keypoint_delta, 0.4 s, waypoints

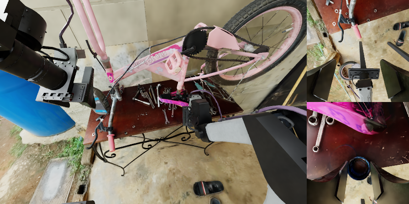R 160 539 385, -2 57 82, 100 0 2, 42. L -247 244 248, 5 89 46, 99 0 -11, 87. Camera 558, -5 72 70, 100 7 0

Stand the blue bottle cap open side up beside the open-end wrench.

R472449500519498502496501497
